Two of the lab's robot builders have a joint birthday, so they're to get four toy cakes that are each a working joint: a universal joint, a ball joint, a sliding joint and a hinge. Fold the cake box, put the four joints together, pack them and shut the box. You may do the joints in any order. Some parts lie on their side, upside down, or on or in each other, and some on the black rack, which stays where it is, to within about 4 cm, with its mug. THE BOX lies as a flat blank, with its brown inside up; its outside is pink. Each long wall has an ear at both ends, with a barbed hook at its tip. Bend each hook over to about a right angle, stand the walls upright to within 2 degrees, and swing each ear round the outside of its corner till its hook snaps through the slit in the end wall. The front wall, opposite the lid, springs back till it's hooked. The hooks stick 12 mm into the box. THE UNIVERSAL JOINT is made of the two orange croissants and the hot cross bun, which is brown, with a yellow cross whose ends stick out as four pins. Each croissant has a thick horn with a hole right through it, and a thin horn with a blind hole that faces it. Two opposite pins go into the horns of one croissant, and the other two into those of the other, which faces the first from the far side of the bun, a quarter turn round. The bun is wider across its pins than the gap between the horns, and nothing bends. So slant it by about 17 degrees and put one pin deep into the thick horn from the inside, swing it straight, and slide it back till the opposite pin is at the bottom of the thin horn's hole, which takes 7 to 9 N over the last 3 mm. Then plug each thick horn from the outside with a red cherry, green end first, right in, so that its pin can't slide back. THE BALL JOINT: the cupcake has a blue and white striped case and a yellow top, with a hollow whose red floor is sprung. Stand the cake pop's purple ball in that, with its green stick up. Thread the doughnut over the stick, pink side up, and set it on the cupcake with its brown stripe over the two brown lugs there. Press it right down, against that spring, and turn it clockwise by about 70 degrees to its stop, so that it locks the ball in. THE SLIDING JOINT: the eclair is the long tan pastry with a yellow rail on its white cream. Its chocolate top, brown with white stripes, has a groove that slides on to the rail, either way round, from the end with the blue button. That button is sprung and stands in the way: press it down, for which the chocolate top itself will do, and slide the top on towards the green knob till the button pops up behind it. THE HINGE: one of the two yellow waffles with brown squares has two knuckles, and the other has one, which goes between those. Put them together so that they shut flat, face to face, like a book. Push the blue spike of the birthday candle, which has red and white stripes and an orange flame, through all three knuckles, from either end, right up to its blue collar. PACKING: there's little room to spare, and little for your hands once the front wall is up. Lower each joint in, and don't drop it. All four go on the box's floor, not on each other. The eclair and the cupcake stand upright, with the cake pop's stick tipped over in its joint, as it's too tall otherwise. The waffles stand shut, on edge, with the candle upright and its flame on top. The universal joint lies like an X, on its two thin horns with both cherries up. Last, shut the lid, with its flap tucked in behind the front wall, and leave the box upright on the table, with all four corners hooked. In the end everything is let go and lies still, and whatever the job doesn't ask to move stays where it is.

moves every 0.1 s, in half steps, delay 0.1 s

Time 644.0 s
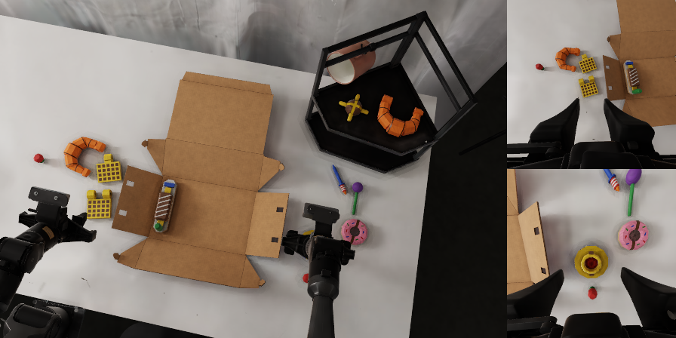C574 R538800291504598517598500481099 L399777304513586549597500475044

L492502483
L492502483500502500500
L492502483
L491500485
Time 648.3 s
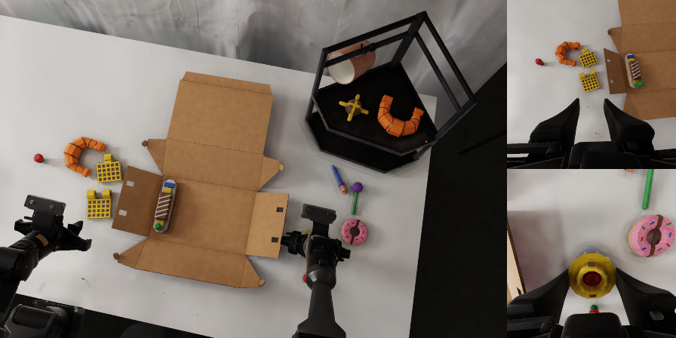C574 R538812293504598517598500479074 L397779301514586549596500473044

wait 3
R500472500
R500446500
R498420522508500499490
R496404546518500498490
R482414565520498500490
R467428569518498500490
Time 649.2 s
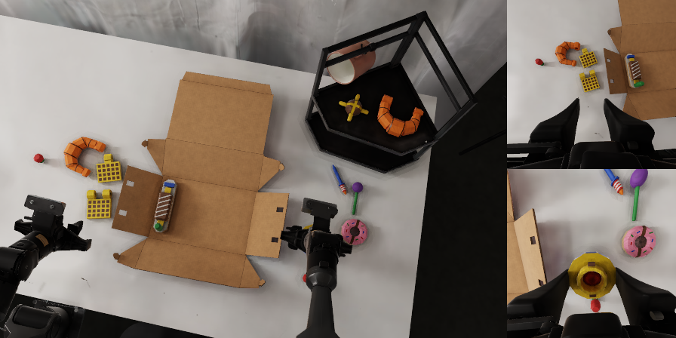C574 R537801298504598522598500480074 L397779301514586549596500473044

R460442564514498501490
R450456557510500503490
R442466555506500503490
R441472553
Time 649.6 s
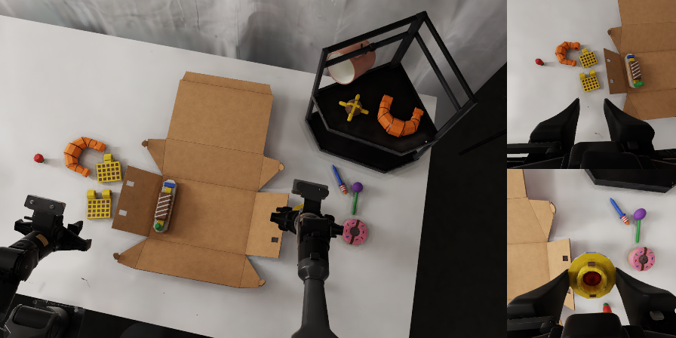C574 R529793308503596528598502481074 L397779301514586549596500473044

R435476548502500502490
R429480545502500504490
R428482541
R424486535502500504490
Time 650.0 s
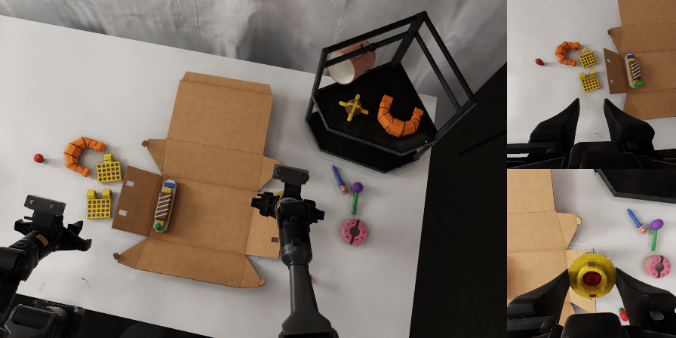C574 R517791315501596528598504482074 L397779301514586549596500473044

R423488531
R425490527500500502490
R422496521498500502490
R418500516496500502490
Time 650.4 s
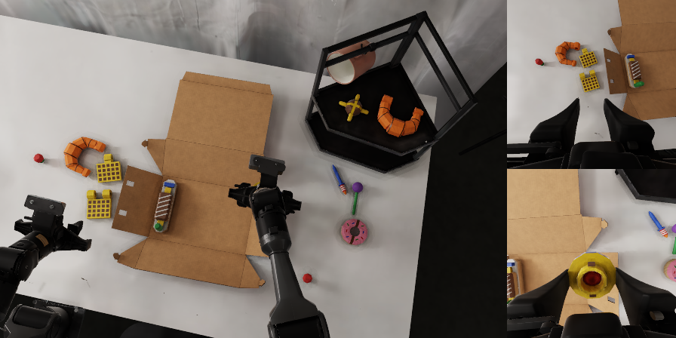C574 R504791320500596528598505483074 L397779301514586549596500473044

R421504510494500501490
R434520498490500497490
R449530485488502495490
R464534480488502495490
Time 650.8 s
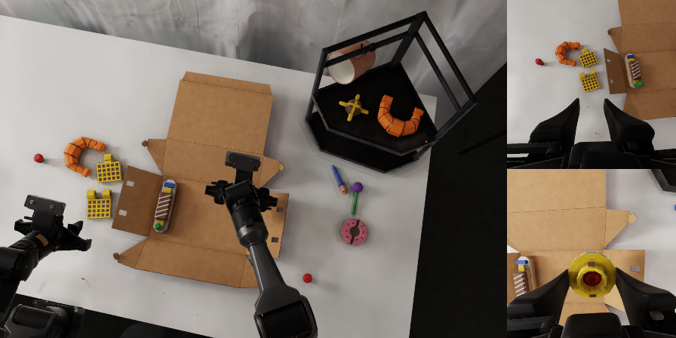C574 R492795319501597522599503483074 L397779301514586549596500473044

R473528483488502495490
R485522492494502497490
R494518497
R500516502
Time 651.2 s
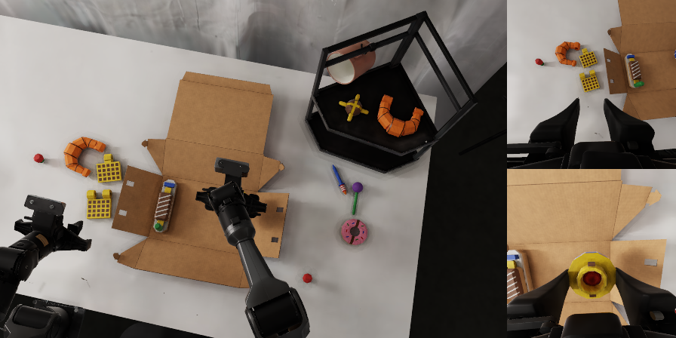C574 R488801317503599517598500482074 L397779301514586549596500473044

R500516504
R500516504
R500514504
R500514504
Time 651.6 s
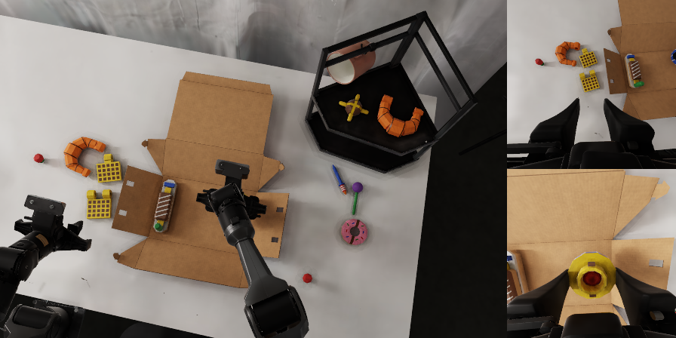C574 R489804316504599517598500482074 L397779301514586549596500473044

R500512504500498500490
R500506504
R500502504
R499496506
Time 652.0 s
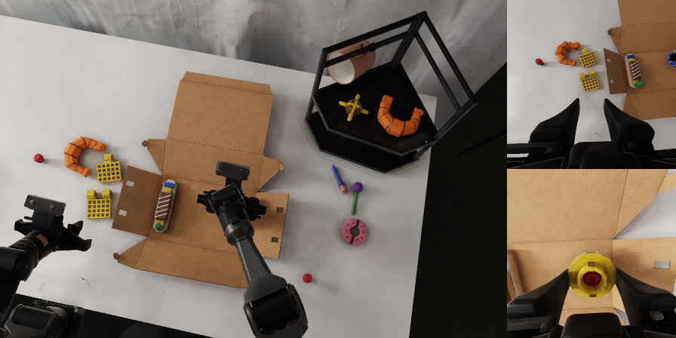C574 R489806316504599516598499482074 L397779301514586549596500473044

R499494506
R499494506
R499494506
R499494506
R497494506
R498494504
R498494504
R498496504
R498496504
R500496504
R495506506
R495514506
R493518505
R496520504
R496518502
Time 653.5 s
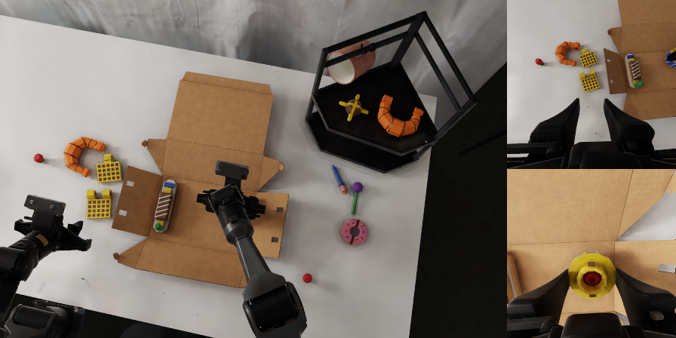C574 R488808317503599517598500482074 L397779301514586549596500473044

R498518500
R498520498
R500520498
R500516498
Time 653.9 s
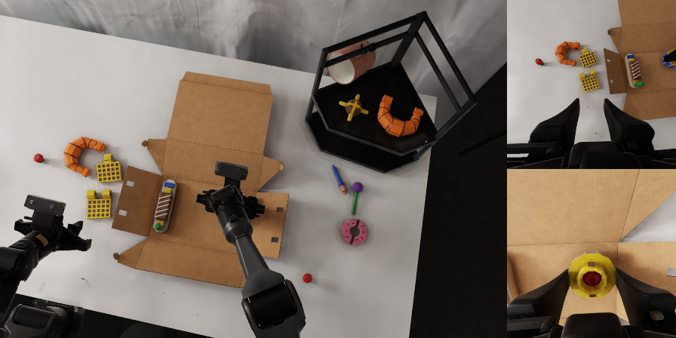C574 R488811318503599517599500483074 L397779301514586549596500473044

R500510496
R500506496
R500504496
R500504496
R500504496
R500504496
R500504496
R500504498
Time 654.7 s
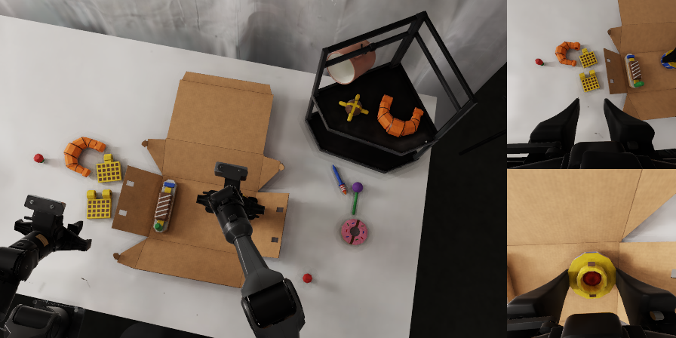C574 R488812318503599517599500483074 L397779301514586549596500473044

R500504498
R500504498
R500504498
R500504498
R500504498
R500504498500500500522
R500502498500500500522
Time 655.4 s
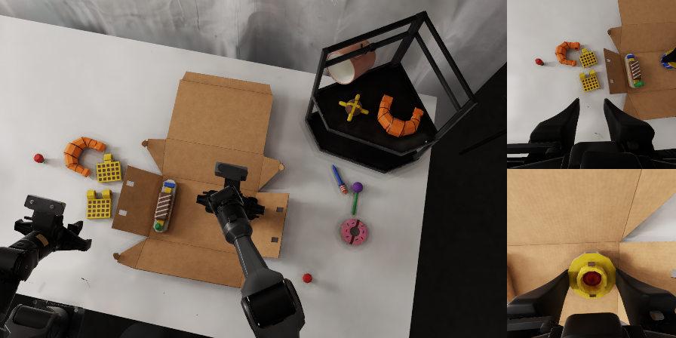C574 R488812318503598517598500483077 L397779301514586549596500473044

R500502498500500500518
hold
hold
hold
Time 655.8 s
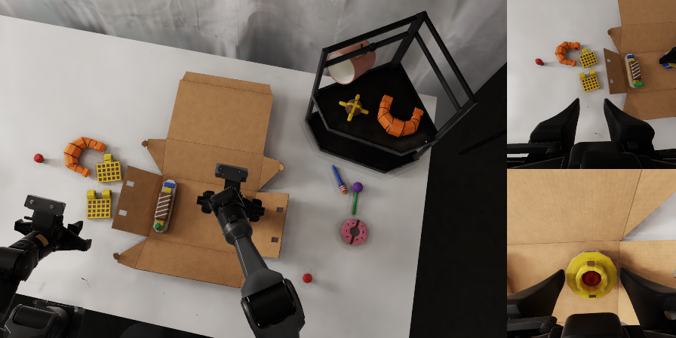C574 R488812317503598517598500483095 L397779301514586549596500473044

hold
R500468496
R499442490
R510418503508502501500
R520404522518504502500
R542422538524506500500
R566444547526508499500
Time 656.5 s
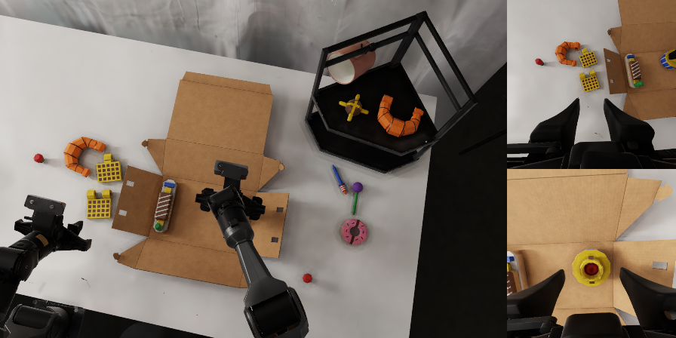C574 R489801318503597523598501482095 L397779301514586549596500473044

R582460550526510497500
R588470545525510494500
R589474539525508494500
R591476535525508494500
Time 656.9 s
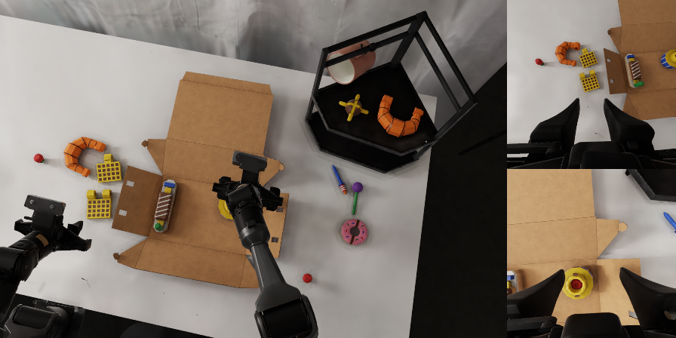C574 R502797326507593535597501477095 L397779301514586549596500473044

R591476531525508492500
R594476527523508492500
R594476523523506492500
R565480516517504494500
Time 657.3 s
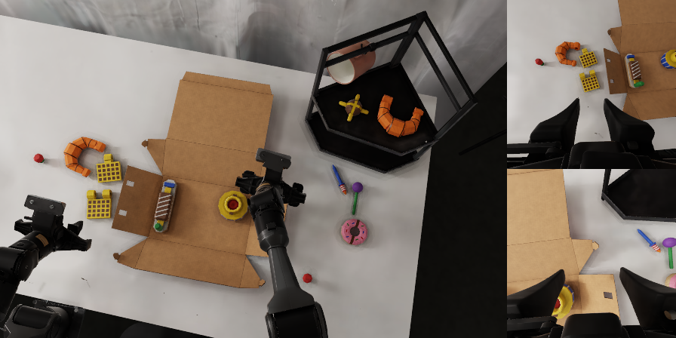C574 R517795330512589545596500473095 L397779301514586549596500473044

R565480512517504494460
R573482509517504492460
R590480509521504492460
R598480504521504490476
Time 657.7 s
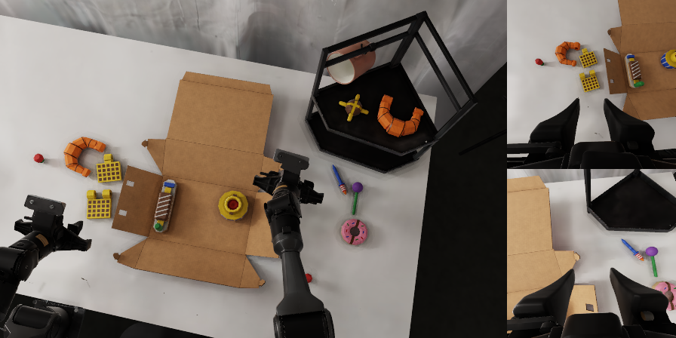C574 R528795331517584551596499471048 L397779301514586549596500473044

R597480497521502490489
R593480493521502490500
R563482496515500491500
R561482490515500491500
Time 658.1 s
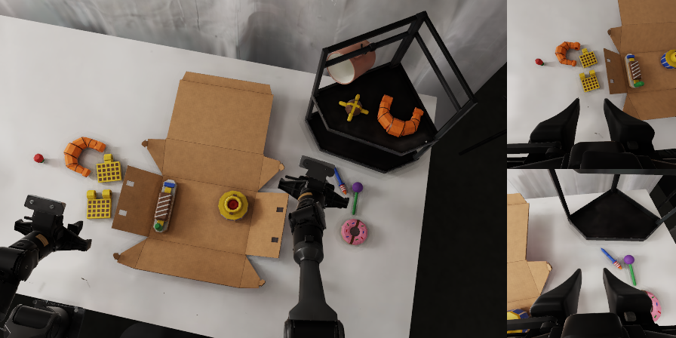C574 R542794330521578558595497470038 L397779301514586549596500473044

R570484483517498492500
R585484476519498492500
R584488466519496492500
R578492457519494490500
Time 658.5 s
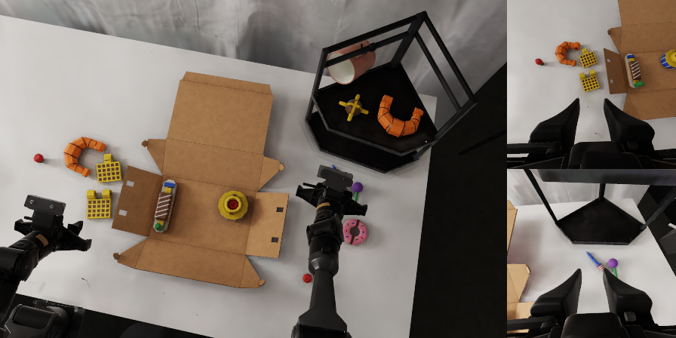C574 R554794325523573564595496470038 L397779301514586549596500473044

R573494453517492490500
R558504445517488494500
R542512442514486497500
R527516446514486501500
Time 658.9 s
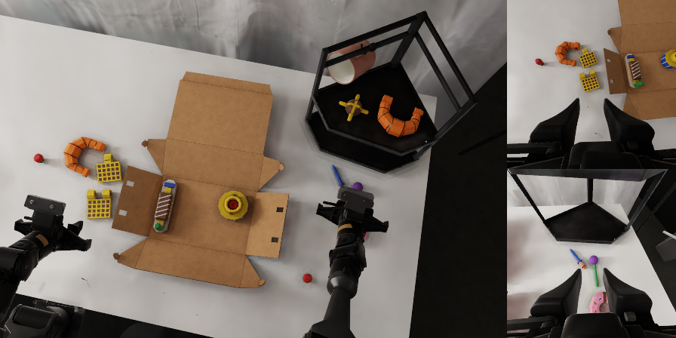C574 R564796316522567570597495475038 L397779301514586549596500473044

R518510460512488501500
R512510485508492501500
R506512503504492500500
R503518510502494500500
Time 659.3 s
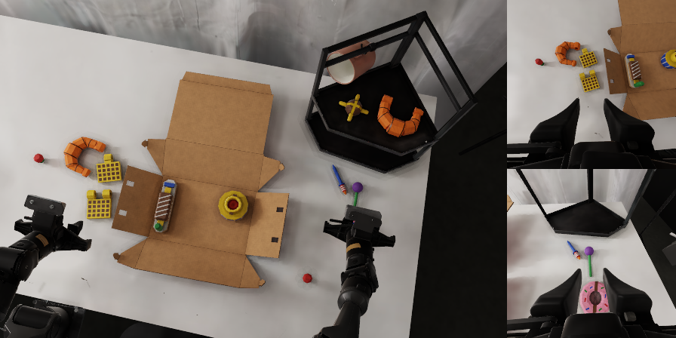C574 R565799311517565574598499479038 L397779301514586549596500473044

R505522511
R507516511500498500500
R509512511
R509510513502498500500
